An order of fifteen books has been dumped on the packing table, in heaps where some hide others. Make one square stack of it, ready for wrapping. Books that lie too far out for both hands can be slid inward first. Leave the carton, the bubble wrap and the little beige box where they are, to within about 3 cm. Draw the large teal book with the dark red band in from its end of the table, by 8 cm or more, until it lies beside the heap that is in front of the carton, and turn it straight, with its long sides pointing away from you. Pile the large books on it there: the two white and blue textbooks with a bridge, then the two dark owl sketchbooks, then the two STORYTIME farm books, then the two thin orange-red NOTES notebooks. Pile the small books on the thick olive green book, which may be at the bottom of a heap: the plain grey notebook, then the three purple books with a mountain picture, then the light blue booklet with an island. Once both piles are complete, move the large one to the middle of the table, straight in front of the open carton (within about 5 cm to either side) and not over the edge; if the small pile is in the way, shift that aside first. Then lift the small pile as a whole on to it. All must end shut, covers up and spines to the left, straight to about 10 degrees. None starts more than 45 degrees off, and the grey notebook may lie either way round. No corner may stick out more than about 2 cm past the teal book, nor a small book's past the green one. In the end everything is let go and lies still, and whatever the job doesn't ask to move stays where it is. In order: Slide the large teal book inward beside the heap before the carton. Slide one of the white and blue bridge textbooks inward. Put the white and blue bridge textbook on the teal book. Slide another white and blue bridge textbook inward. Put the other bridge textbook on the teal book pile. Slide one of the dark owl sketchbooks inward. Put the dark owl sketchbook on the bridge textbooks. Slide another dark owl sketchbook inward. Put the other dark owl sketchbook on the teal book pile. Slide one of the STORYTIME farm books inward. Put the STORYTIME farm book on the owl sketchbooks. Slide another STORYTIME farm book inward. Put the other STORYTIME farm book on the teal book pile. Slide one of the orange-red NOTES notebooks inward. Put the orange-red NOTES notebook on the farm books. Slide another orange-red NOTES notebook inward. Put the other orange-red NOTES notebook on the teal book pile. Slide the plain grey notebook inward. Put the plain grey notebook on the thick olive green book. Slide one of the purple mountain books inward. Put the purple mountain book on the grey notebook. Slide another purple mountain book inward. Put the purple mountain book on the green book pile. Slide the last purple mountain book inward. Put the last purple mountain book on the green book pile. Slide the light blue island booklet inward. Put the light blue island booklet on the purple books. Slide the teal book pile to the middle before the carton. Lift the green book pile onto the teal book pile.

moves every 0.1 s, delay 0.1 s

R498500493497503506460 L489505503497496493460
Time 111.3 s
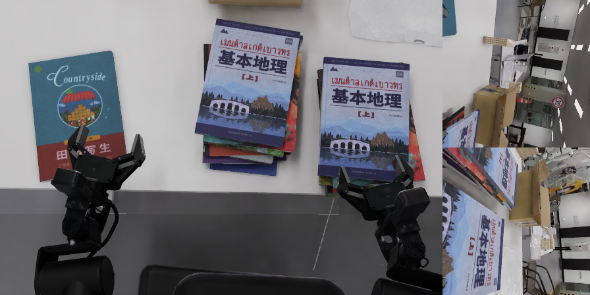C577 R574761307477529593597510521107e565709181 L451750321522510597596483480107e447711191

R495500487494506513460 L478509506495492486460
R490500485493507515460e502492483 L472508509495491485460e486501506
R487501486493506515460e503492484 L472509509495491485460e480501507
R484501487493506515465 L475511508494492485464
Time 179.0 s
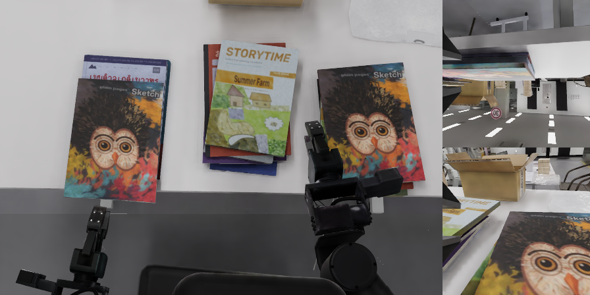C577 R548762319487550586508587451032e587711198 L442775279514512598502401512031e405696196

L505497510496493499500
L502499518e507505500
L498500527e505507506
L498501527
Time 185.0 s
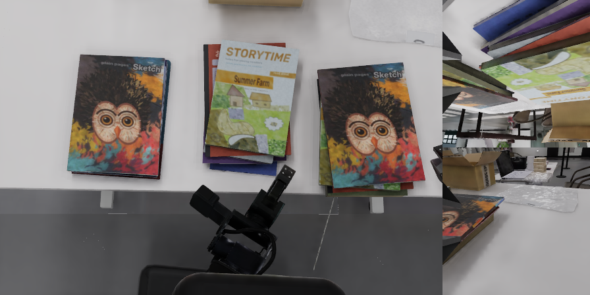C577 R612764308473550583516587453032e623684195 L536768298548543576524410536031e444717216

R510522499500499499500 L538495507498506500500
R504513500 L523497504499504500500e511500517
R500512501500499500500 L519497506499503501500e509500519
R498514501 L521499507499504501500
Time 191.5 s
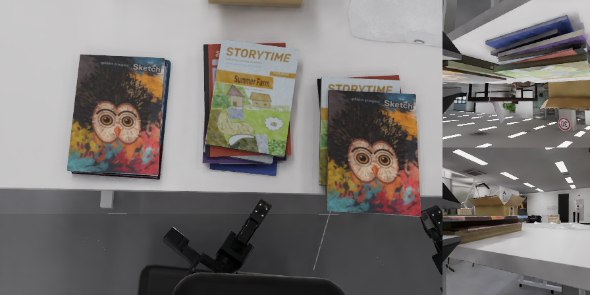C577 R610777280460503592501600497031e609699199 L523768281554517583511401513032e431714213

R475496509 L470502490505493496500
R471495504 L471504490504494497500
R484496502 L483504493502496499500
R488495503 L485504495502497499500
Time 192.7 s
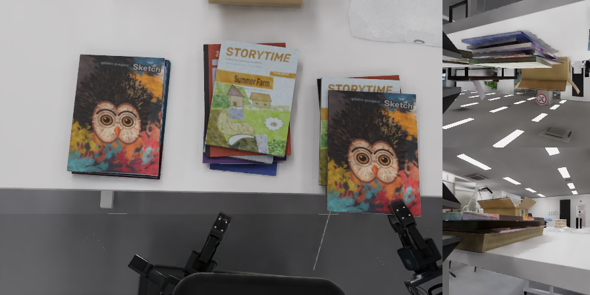C577 R592778283460501592501600499031e604702194 L505768276544500590500400500032e428711204

R496496504 L493502498
R499496503 L496503499
R501495503 L498502500
R502496503 L498502500
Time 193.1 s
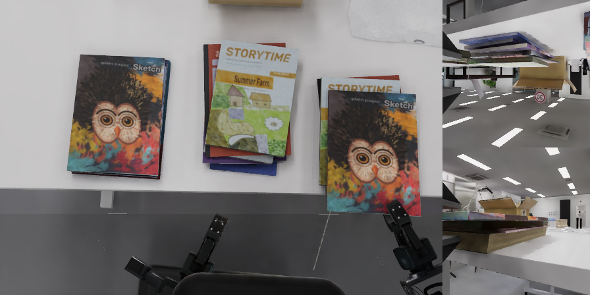C577 R590778283460501592501600499031e604702193 L503768275543499590500400499032e427711203

R503496504 L498502500
R503496504 L498502500
R503495504
R503496504
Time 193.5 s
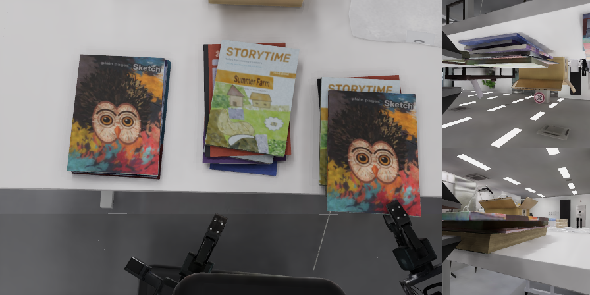C577 R590777283460501592501600500031e604702193 L503768275542499591500400500032e427711203

R502497503
R501498502
hold
hold
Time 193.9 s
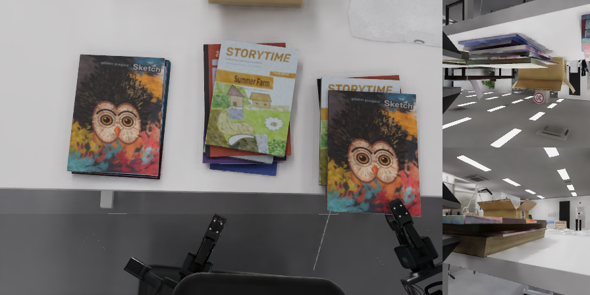C577 R590777284461500592501600501031e604702193 L502768275542500591500400500032e427711203

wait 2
R500500500500500500469
R500500500500500500469
R500500500500500500481
R500502499499500500494
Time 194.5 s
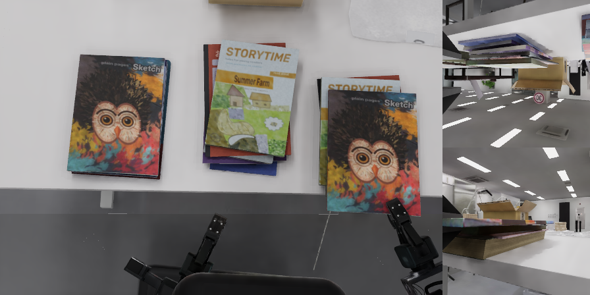C577 R590776284461499592500600501007e604702193 L502768275542500591500400500032e427711203

R500502499499500500494
R500501499499500500494
R500500499
R500499499
R498485496
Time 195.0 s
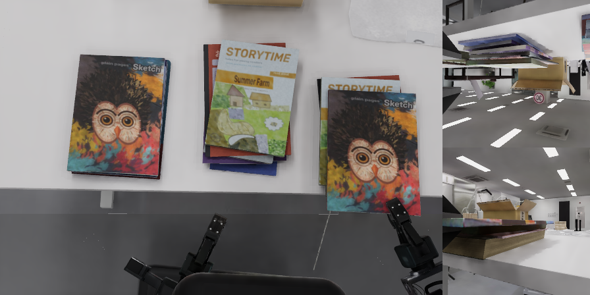C577 R590776284461500592500600500007e604701192 L502768275542500591500400500032e427711203

R496470493
R496463492501499501494
R490465492
R485466493
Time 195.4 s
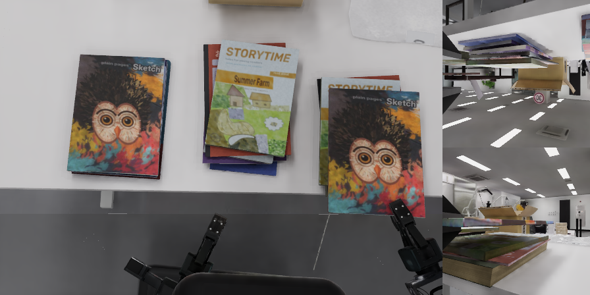C577 R589766282460501592501600499007e608695184 L502768275542500591500400500032e427711203

R482467492
R477472494501499501494
R470478496
R468480497
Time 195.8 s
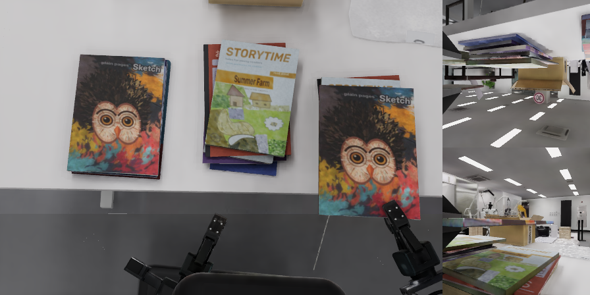C577 R581755280460501592501600499007e610688176 L502768275542500591500400500032e427711203

R466487498
R463494499e480510489
R463497500501499502494e478512491
R464499502
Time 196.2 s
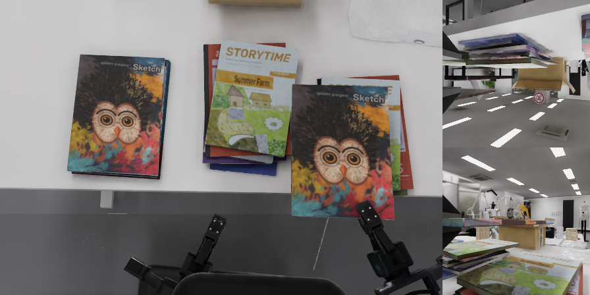C577 R567752280459502591502600499007e605690172 L502768275542500591500400500032e427711203

R464502504
R464503505
R466506505
R466508505
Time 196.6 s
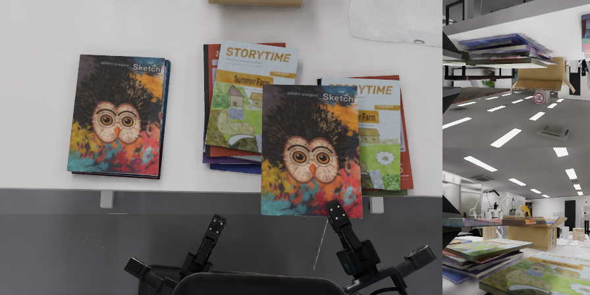C577 R555754281459501591501600499007e597695171 L502768275542500591500400500032e427711203

R466509506501499501494
R466510506
R467511507
R467512506
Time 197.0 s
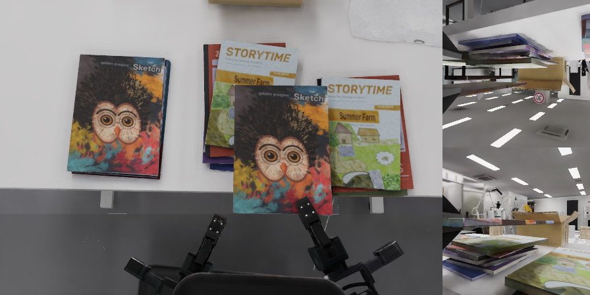C577 R540761283458501591502600499007e588702175 L502768275542500591500400500032e427711203

R468513506
R468513507
R469513507
R481505505
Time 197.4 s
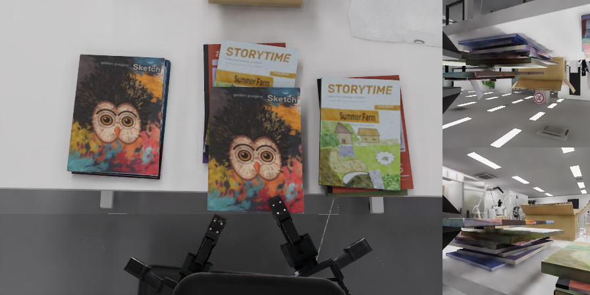C577 R527768285458501591502600499007e579707179 L502768275542500591500400500032e427711203

R493498504 L503500510
R500496503e509501506 L506500518
R499496502e510501507 L507498521
R497496501 L504499513
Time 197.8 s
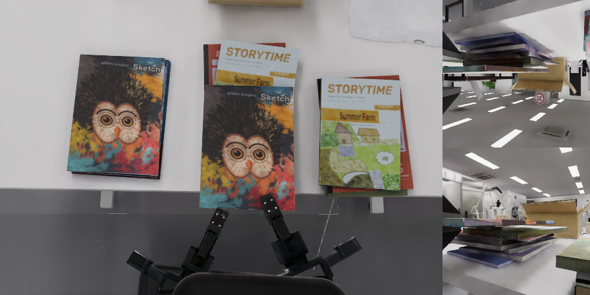C577 R525769286458501591501600499007e577709182 L504768279542500591500400500032e428712205

R498496501 L502499511
R500497502 L503500511
R500498500 L503499511
L503499510
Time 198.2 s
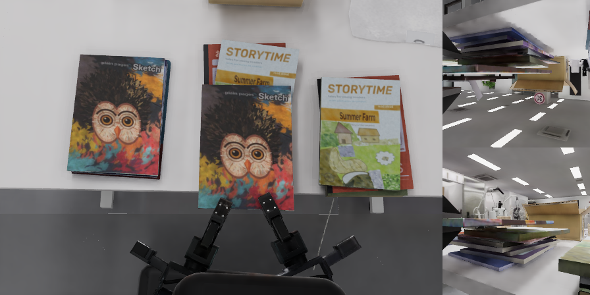C577 R524769286458500591501600500007e577709182 L505768283542500591500400500032e429713207

Re509500506 L502500509
Re509500507 L502500509
R498499500 L502500508
L502499507
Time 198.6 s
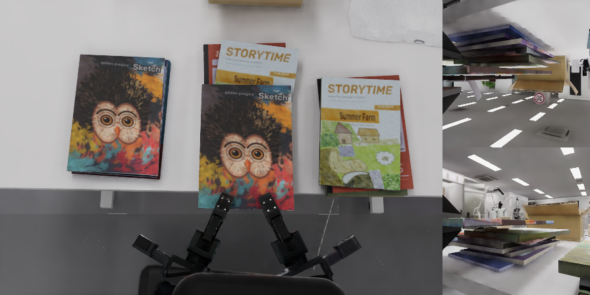C577 R524769286458500591501600500007e580709184 L506768286542500591500400500032e430713209

L501499505
L501500503
hold
hold
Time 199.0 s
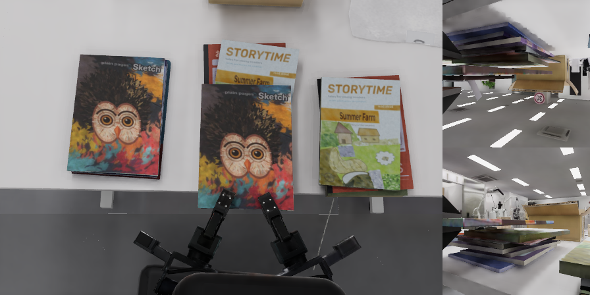C577 R524768286458500591500600500007e580709184 L507768288542500591500400500032e431714210

hold
hold
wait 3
L500500500500500499468
L500500500500500499468
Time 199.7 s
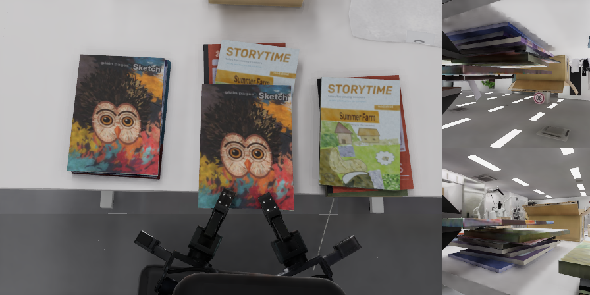C577 R524768286458500591500600500007e580709184 L507768288542500591500400500032e431714210

L500499500500500500481
L500499499500500500493
L500499499500500500493
L500500499500500500493
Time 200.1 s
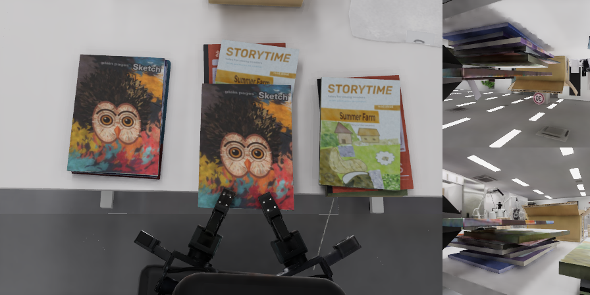C577 R524768286458500591500600501007e580709184 L507768288542500591499400500008e431714210

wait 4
R501501495500501500525
R502501490500504500525
R513501483499503501519
R523501479499501501505
R533502480
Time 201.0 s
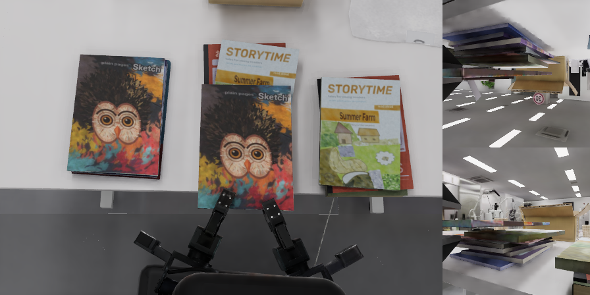C577 R528768282461499592500600501030e581707181 L507768288542500591499400500008e430713210

R521501493497501499500 L485499502
R511499507494501498500 L470499503
R506495513494502499500 L461500505
R505497508496501499500 L474499504
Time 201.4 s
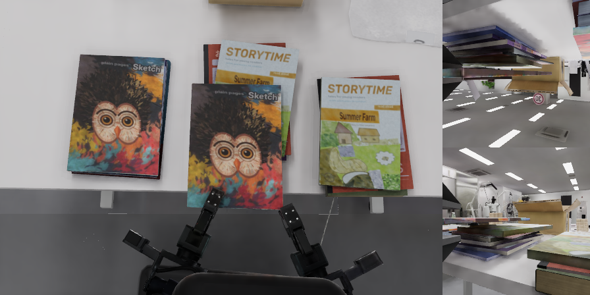C577 R535768281462505592502600495030e586704178 L499768289542500591499400500008e425712210

R504498508496501499500 L475499504
R505498511495502498500 L469499503500501500493
R506496514495502498500 L461500505
R504497509496501499500 L473499504
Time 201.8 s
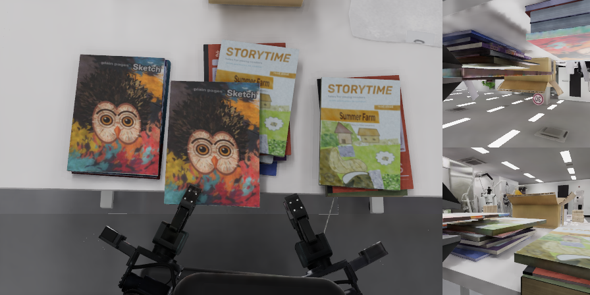C577 R537767285464513593505599488030e588704178 L488769290543500590499400501008e417708211

R505497510496501499500 L475499504e487492496
R506498513495502499500 L469499503501501499493e485490496
R506496515495502498500 L460501505
R504496510497501499500 L472502504
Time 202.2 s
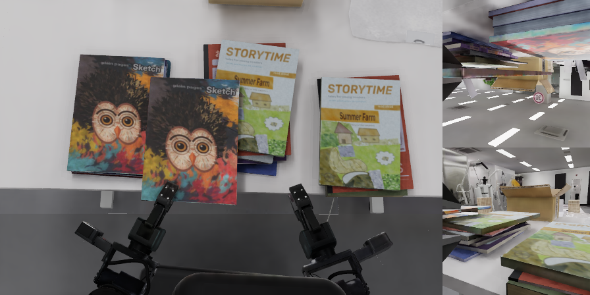C577 R540767290467520592507598481030e589704179 L476768292544499590498400500008e410704210

R504495511497501499500 L474501504
R506498513494502498500 L468501503
R507495516495502498500 L460502505500500501493
R504496511497501499500 L473501504
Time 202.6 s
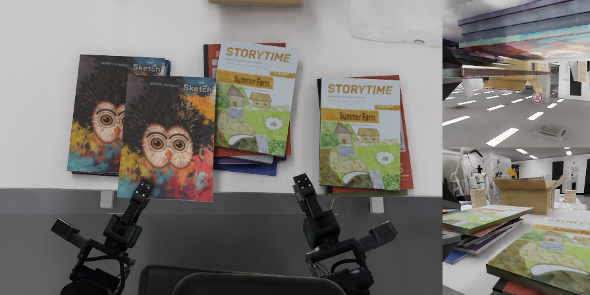C577 R542766295469528591509596474030e590704180 L464769293544499590498400500008e405700212

R504496511497501499500 L474502504
R505497513495502499500 L468503503500501500493
R507495516495502498500 L460504505
R504496511497501499500 L472501506e495495500
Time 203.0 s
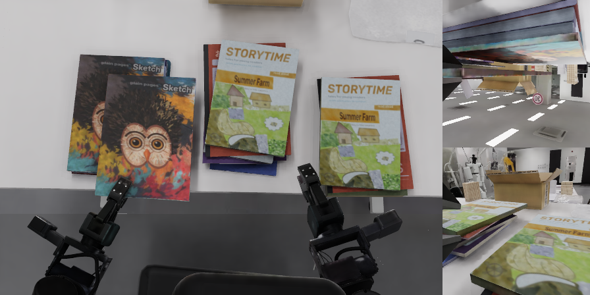C577 R544765299472535589510594467030e591704182 L452771294545500589498400501008e401697213

R504496510497501499500 L476504505e499499500
R504498510495502499500 L473508503
R504495512497502499500 L473508504
R503496510497501499500 L478504506501500501493
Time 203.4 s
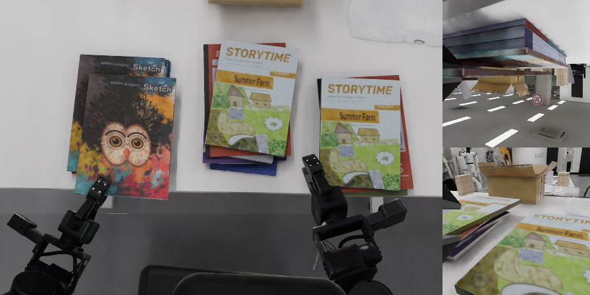C577 R547764303474541588512591461030e592705184 L442773295545500589499400501008e399696214

R502497508 L482503505
R501498505 L488501504
R502499505498501500500 L495501503
R503499507496501499500 L498502502
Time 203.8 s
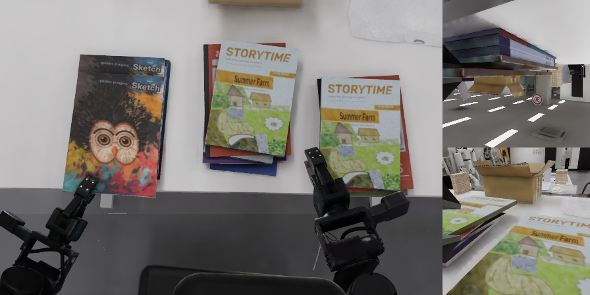C577 R548764306476543587512590458030e592706186 L437774296546500589499400500008e399696216

R503497509497501499500 L499503502
R502497508498501500500e495503503 L500503501
R502498507498501500500e495503502 L500502501
R502498507497501500500 L500502501
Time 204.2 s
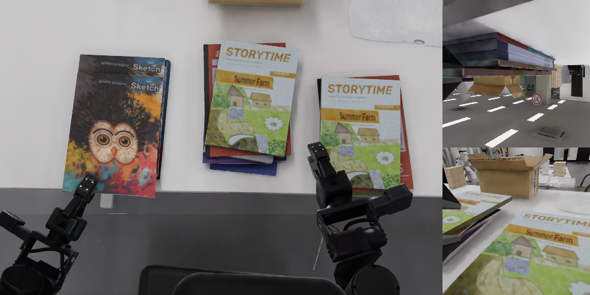C577 R550763309478548585513588454030e591707188 L436776296546500589499400500008e400697216

R501497506 L500502502
R499497504
hold
hold
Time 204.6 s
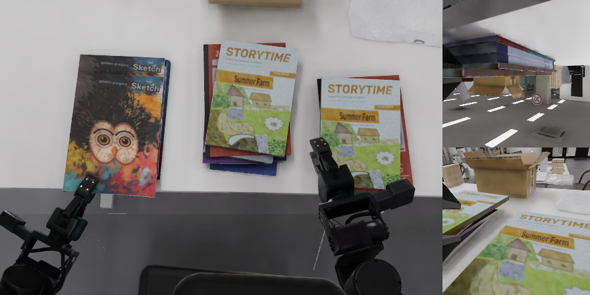C577 R550763311478549584513587452030e591707189 L436776296545500589499400500008e401697217

hold
hold
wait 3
L500499493500500500525
L499499486500500500525
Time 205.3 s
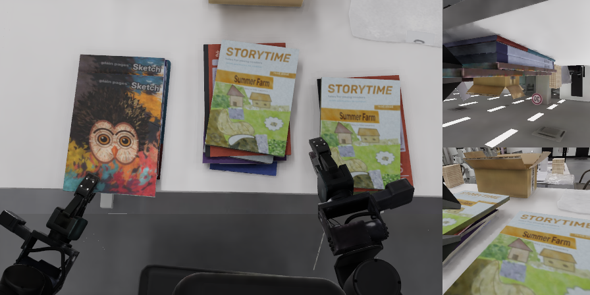C577 R550763311478549584512587452030e591707189 L436776296545499589499400500010e401697216

L502500477497496501519
L505499472495491501500
L509498467494489500500
L508498467494489501500
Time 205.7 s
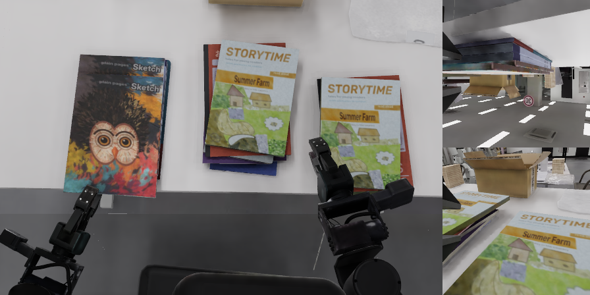C577 R550763311478549584512587452030e591707189 L437775288538502593500400503031e400695210

L510497480493487501500
L512496493492484501500
L514493500493483500500
L514494500493483500500e521509478
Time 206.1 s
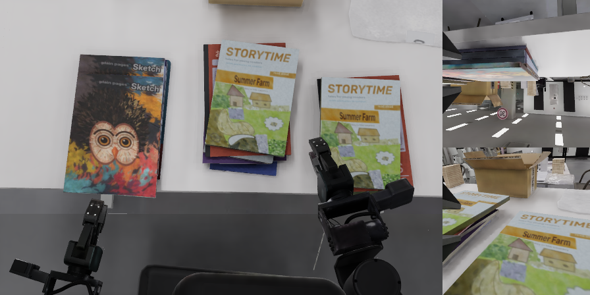C577 R550763311478549584512587452030e591707189 L441773283517512598502401512031e401694201

L509496509496490500500e516509488
L503499516499497499500
L497500524
L499500525
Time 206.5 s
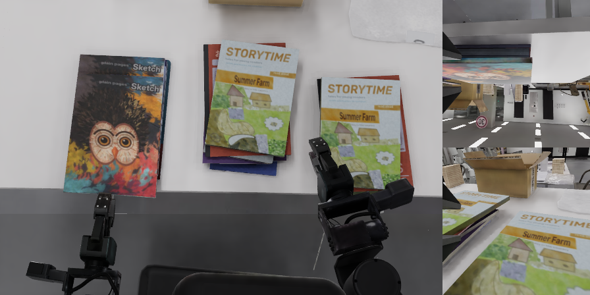C577 R550763311478549584512587452030e591707189 L444772287506517598500401517031e406697198

L499499522
L499499513
L499500510
L499502510
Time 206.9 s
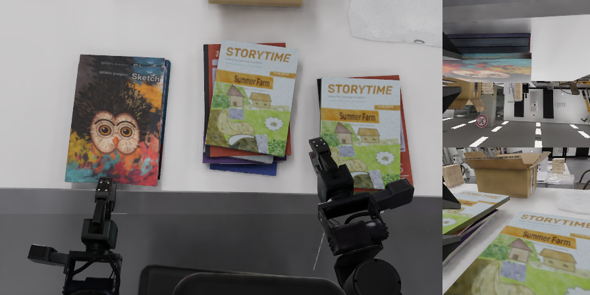C577 R550763311478549584512587452031e591707189 L445772294506517598500401517031e406699202

L499501511
L499501509
L500501508
L500501507
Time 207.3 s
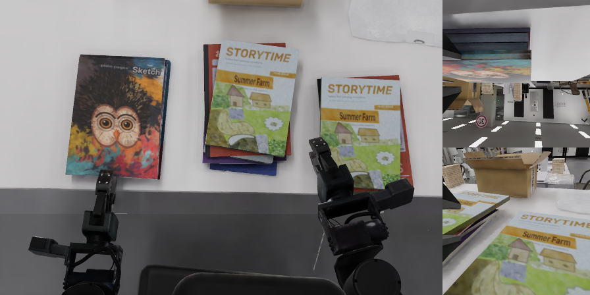C577 R550763311478549584512587452031e591707189 L445772297506516598500401516031e407700203

L500501507
L500501506
L500501504
hold
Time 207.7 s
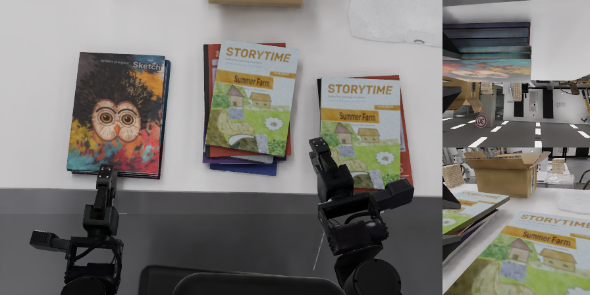C577 R550763311478549584512587452031e591707189 L445772301506516598500401516031e407701205

hold
L499502499
L499502499
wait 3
R497501502500502499506 L500499487500500500505
R494502503500503499506 L500497475500500500505
R492502503500503500500 L512492487497503501500
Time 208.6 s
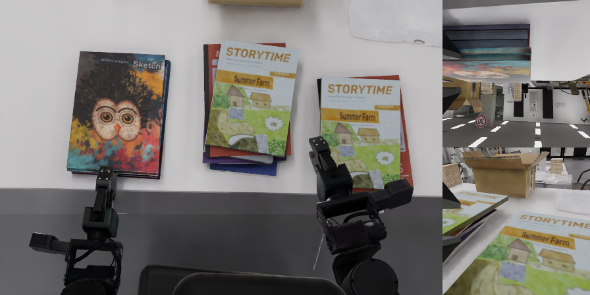C577 R549763311480550584512587452034e589708189 L445772298506516598500401517034e407700204

R494502503 L524486505494506502500
R495502503500502500500 L529481514495506501500
R496502503500503500500 L531486517495506500500
R495502503 L533492518495507500500
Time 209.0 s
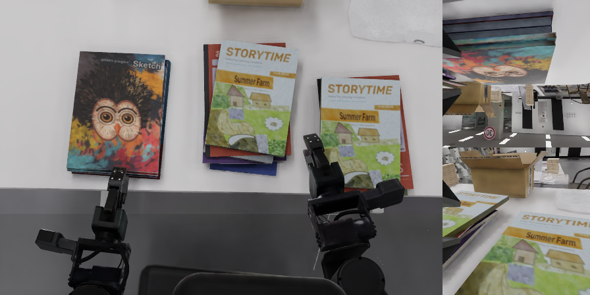C577 R547763313483549585511587452036e586710190 L454768298512525596504403525036e405698205

R495502503500502500500 L532493520496507501500e506508512
R498501502 L520494513498504500500e506506506
R496501501 L520495514497503499500
R496502502500502500500e500502506 L526498519495505501500
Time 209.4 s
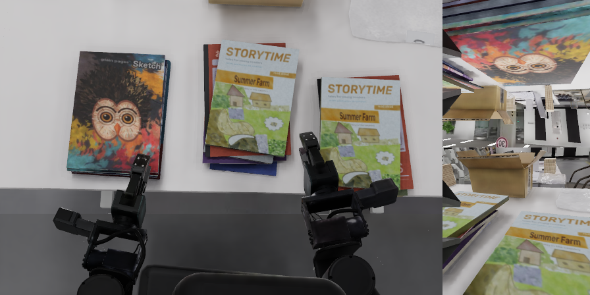C577 R545764314485549586509587451036e583711191 L464766304519532593508405531036e406701209

R495502503e499502507 L533494524496506501500
R496500502 L522495516498504500500
R498500502500502500500 L520496517498504500500
R496501503 L524500520495505501500
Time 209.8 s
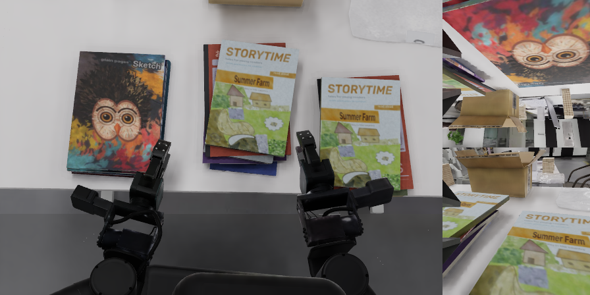C577 R544764315486550586508587451036e582711193 L474766310525539589512408537036e409704216

R494502503500502500500 L527495525496506500500
R498501502 L518495518498504500500
R497501501e504501508 L513497516499503500500
R499502501500501499500e506500509 L513500515497504501500
